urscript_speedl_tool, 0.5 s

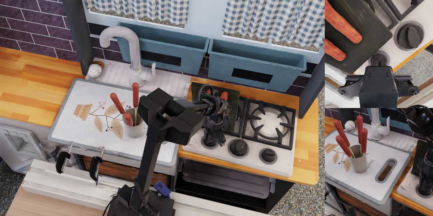R 141 849 462, 0 100 -1, 54 -1 -84, 8. Camera 878, 1 84 55, 100 -1 0

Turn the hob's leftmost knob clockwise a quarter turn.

speedl(in_tool([0.000, -0.004, 0.000, -0.01, 0.00, 0.72]), a=5)
rq_move(249)
